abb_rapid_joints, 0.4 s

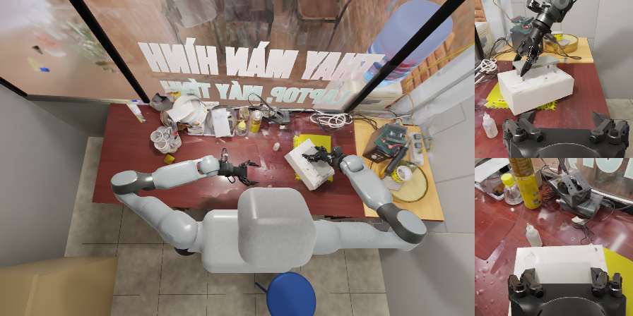R joints 39 -2 -102 97 67 -16 -28, 456 -387 160, 48 43 -76, 59 -80 -8, 78. L joints -3 -36 64 -121 -51 16 19, 294 -83 261, 0 -88 -48, -100 0 0, 89. Camera 31 47 1413, 29 -2 -96, -1 -100 1
T_ROB_R: MoveAbsJ [39.2,-1.6,-101.7,96.9,66.7,-15.7,-27.5], vmax, fine, tool0;
T_ROB_R: g_MoveTo 78.2;
T_ROB_L: MoveAbsJ [-3.2,-35.9,64.4,-120.6,-50.5,15.7,19.3], vmax, fine, tool0;
T_ROB_L: g_MoveTo 88.9;

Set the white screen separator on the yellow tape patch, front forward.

T_ROB_R: MoveAbsJ [39.9,1.5,-101.5,95.8,81.1,-17.8,-12.5], vmax, fine, tool0;
T_ROB_R: g_MoveTo 59.5;
T_ROB_L: g_MoveTo 89.4;
